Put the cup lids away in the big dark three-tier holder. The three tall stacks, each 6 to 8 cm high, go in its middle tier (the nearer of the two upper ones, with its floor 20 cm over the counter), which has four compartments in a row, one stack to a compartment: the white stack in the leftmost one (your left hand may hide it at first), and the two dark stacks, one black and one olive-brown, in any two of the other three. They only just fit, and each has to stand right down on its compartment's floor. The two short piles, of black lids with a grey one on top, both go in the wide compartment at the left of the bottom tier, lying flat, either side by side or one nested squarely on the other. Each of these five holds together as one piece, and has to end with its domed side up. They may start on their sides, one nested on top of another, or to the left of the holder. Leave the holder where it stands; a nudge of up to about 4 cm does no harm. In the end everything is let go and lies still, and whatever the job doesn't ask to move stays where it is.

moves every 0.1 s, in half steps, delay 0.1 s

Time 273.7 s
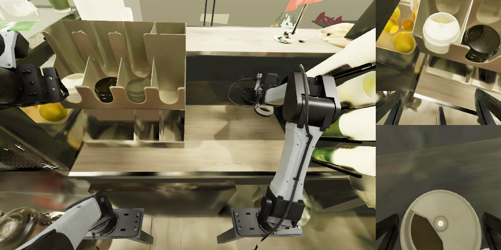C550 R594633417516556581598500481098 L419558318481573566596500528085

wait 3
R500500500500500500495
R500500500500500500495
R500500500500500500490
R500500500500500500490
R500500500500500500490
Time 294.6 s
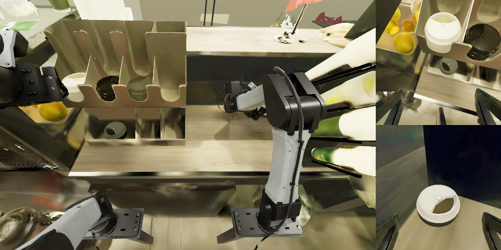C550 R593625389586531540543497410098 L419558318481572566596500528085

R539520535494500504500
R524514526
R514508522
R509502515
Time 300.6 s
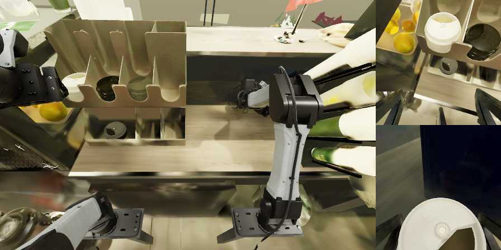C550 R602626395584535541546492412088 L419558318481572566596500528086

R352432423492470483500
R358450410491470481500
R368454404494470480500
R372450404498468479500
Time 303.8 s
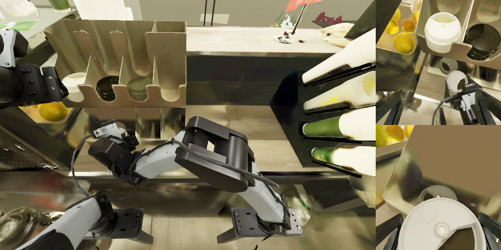C550 R432619336453528584586495550088 L419558318481572566596500528086

R492488499
R492488499
R494488499
R494490499
R494490499
R494490499
R494490499
R495490498
R495490498
R496492498
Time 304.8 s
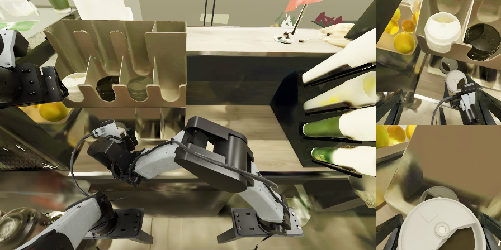C550 R432619336452527583586496551088 L419558318481572566596500528086

R496494500
R496494498
R498494499
R498494499
R498496499
R498496499
R498496499
R498494499
R498496499
R498496499
R498496499
R498496499
R498496499
R490496517503508503500
R485496535506516505500
R482500549509522504500
R489504554510528502500
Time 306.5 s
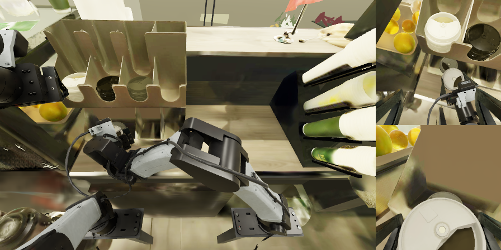C550 R427618339453524585587498549088 L419558318481572566596500528086

R496502562511532500500
R499500565509534500500
R504504561509530500500
R506506555507526499500
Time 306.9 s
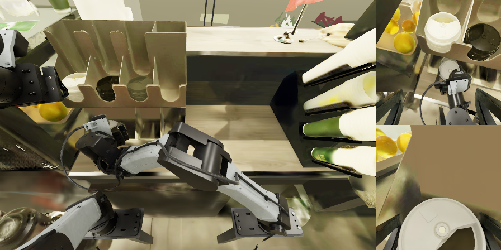C550 R422618347463518591593498538088 L419558318481572566596500528086

R510512546505522498500
R511514540503518497500
R511518534502512496500
R510522531500510496500
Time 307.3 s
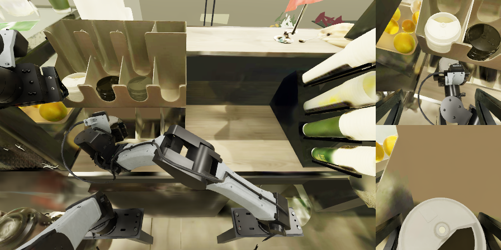C550 R421620353469516594595498532088 L419558318481572566596500528086

R510524526498506495500
R510524522497504497500
R509518515
R506512511
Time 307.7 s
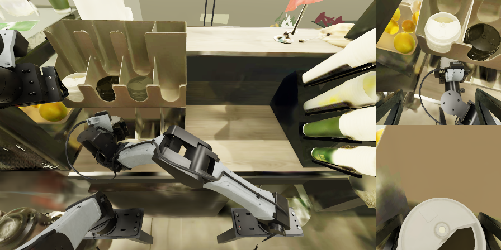C550 R422622356471517594595496530088 L419558318481572566596500528086

R504508506
R504506506
R504506506
R504506506
R504506506
R504506506
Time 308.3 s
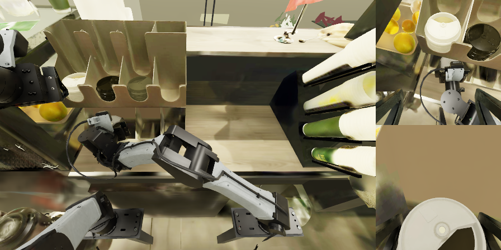C550 R422623356471518594595496530088 L419558318481572566596500528086

R502506505
R501504503
hold
hold
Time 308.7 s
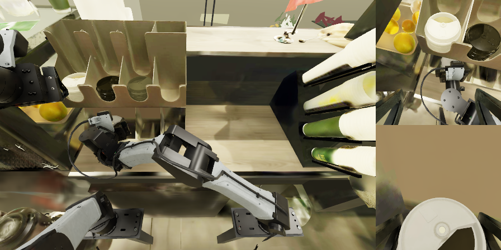C550 R423623357472518594595496530088 L419558318481572566596500528086

hold
R499504502497500501500
R500506504496500500500
R499510506492500499500
R499512508492502499500
R500516511489502500500
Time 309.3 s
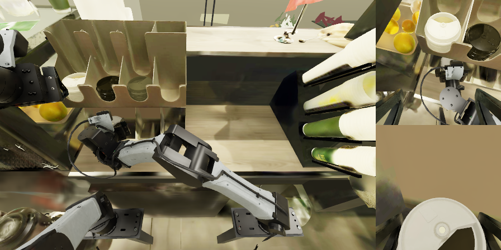C550 R422624357472522593595495530088 L419558318481572566596500528086

R500520511487502499500
R500520509486500498500
R501522507487500499500
R502522505487500499500
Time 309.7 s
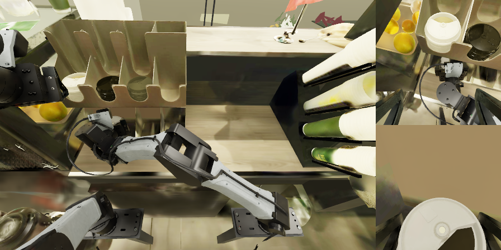C550 R422625358473529592595495530088 L419558318481572566596500528086

R503522503487502499500
R501518503492502499500
R501516503
R504516502
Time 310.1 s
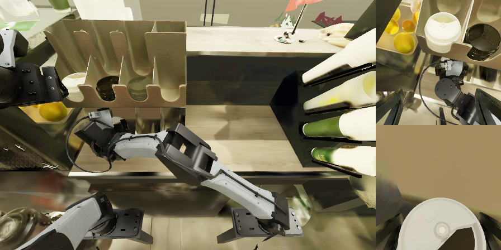C550 R422627359473533591596497529088 L419558318481572566596500528086

R504514502
R504516502497500497500
R504516500
R504516500
